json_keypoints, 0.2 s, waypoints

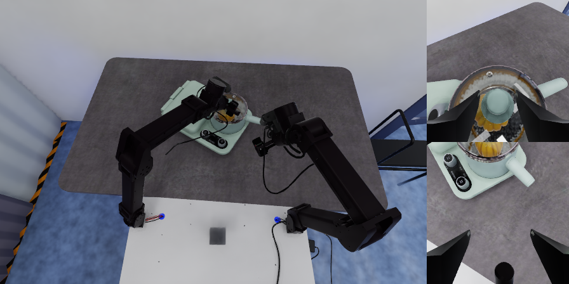R 256 -187 214, 37 21 -90, 50 -86 0, 87. L 450 -48 185, 61 -48 -63, -62 -79 0, 49. Camera -124 -12 920, 46 3 -89, 3 -100 -1
{"right": {"points": [211.1, -212.1, 322.2, 229.2, -140.2, 213.7, 282.9, -232.9, 214.2]}, "left": {"points": [376.0, 9.4, 260.4, 428.3, -75.5, 185.2, 470.9, -21.3, 185.3]}}

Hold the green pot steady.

{"right": {"points": [211.2, -212.2, 322.3, 229.2, -140.1, 213.7, 283.1, -233.5, 214.2]}, "left": {"points": [375.0, 10.3, 258.2, 425.8, -74.2, 181.4, 469.1, -19.3, 181.5]}}
